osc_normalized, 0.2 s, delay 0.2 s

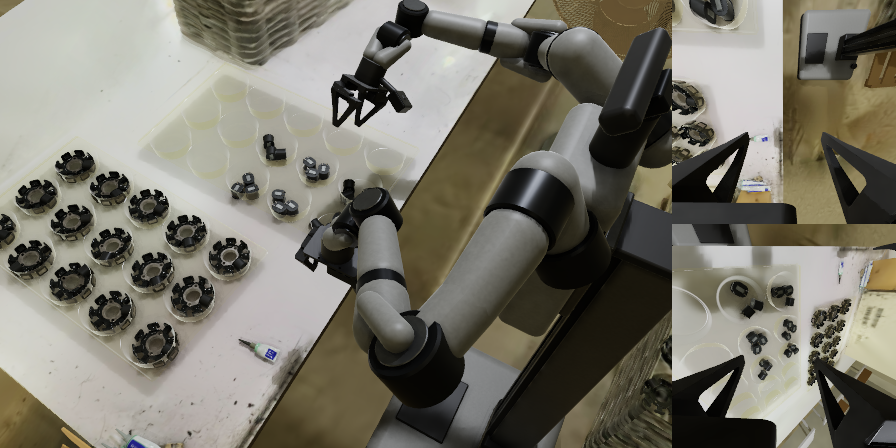R 465 -144 196, 13 59 -80, 16 78 60, 89. L 312 182 160, 2 0 -100, -100 0 -2, 89. Camera 42 666 1110, 28 -50 -82, -87 -49 0

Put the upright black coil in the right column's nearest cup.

[-0.095, 0.119, -0.129, -0.118, 0.049, 0.131, -0.98, 0.000, 0.000, 0.000, 0.000, 0.000, 0.000, -0.98]
